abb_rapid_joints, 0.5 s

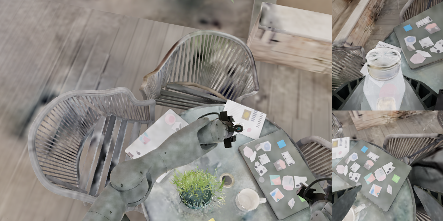R joints -58 34 27 -119 128 17 -22, 317 -534 277, 51 -28 -81, -48 -88 0, 82. L joints 21 -108 -15 -35 -19 35 -25, 571 -261 210, 46 -51 -72, -89 -24 -40, 49. Camera 55 -16 1313, 46 3 -89, 11 -99 2
T_ROB_R: MoveAbsJ [-57.5,33.9,27.4,-118.8,128.5,16.8,-22.3], vmax, fine, tool0;
T_ROB_R: g_MoveTo 82.0;
T_ROB_L: MoveAbsJ [20.8,-107.6,-15.3,-34.9,-19.4,34.6,-25.1], vmax, fine, tool0;
T_ROB_L: g_MoveTo 49.2;

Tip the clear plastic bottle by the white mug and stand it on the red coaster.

T_ROB_L: MoveAbsJ [27.0,-105.4,-23.5,-30.8,-24.6,27.4,-16.0], vmax, fine, tool0;
T_ROB_L: g_MoveTo 35.3;
